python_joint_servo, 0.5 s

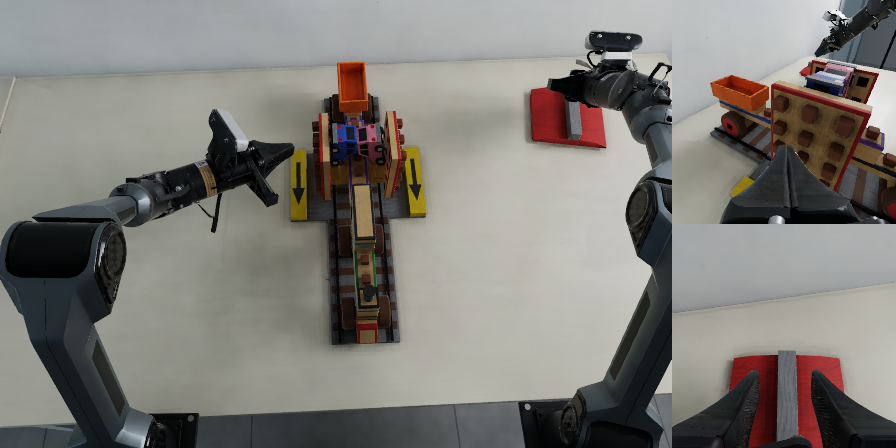R joints -15 136 -107 10 24 -14, 606 -448 88, 70 -11 -70, -15 -99 0, 43. L joints -1 121 -61 72 -60 -38, 446 106 132, 49 -83 -25, -86 -51 2, 0. Camera -25 34 827, 43 -1 -90, -3 -100 0
right.servo_j([-0.256, 2.370, -1.870, 0.181, 0.412, -0.244])
right.gripper.move(0.043)
left.servo_j([-0.023, 2.105, -1.057, 1.249, -1.043, -0.658])
left.gripper.move(0.000)

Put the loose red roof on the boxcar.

right.servo_j([-0.259, 2.441, -1.893, 0.213, 0.370, -0.281])
right.gripper.move(0.044)
